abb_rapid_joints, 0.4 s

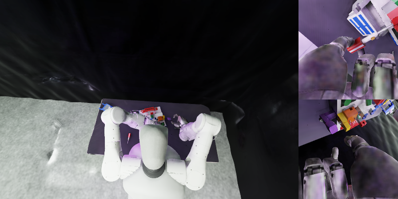R joints 128 -16 -88 114 27 -60 40, 461 -169 150, 37 60 -71, -86 51 -2, 26, tips -39 -77 198, -35 -109 197, -18 -75 99, 1 -78 91, 19 -87 80. L joints 119 -13 -54 103 -100 -12 1, 336 -34 96, 3 0 -100, 32 -95 1, 16, tips -40 84 194, -40 109 195, -17 75 101, 3 76 93, 21 82 84. Camera -86 36 1324, 53 2 -85, 8 -100 2
T_ROB_R: MoveAbsJ [128.0,-15.8,-87.6,114.2,27.1,-59.6,39.5], vmax, fine, tool0;
T_ROB_R: g_MoveTo 25.9;
T_ROB_R: Set_thumb [-38.9,-77.4,198.5];
T_ROB_R: Set_index [-35.1,-109.2,196.7];
T_ROB_R: Set_middle [-17.6,-74.7,98.9];
T_ROB_R: Set_ring [1.1,-78.3,90.5];
T_ROB_R: Set_little [19.3,-86.8,80.1];
T_ROB_L: MoveAbsJ [119.0,-12.6,-54.0,102.9,-99.7,-11.9,1.5], vmax, fine, tool0;
T_ROB_L: g_MoveTo 15.8;
T_ROB_L: Set_thumb [-40.2,83.8,194.0];
T_ROB_L: Set_index [-40.0,108.7,195.2];
T_ROB_L: Set_middle [-16.6,74.8,100.8];
T_ROB_L: Set_ring [2.8,75.5,92.7];
T_ROB_L: Set_little [20.6,82.5,84.1];

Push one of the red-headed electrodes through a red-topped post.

T_ROB_R: g_MoveTo 27.0;
T_ROB_R: Set_thumb [-38.9,-77.5,198.5];
T_ROB_R: Set_index [-34.8,-108.3,196.3];
T_ROB_L: MoveAbsJ [118.7,-12.9,-54.2,100.8,-99.6,-12.5,3.5], vmax, fine, tool0;
T_ROB_L: g_MoveTo 11.9;
T_ROB_L: Set_thumb [-40.2,83.7,194.1];
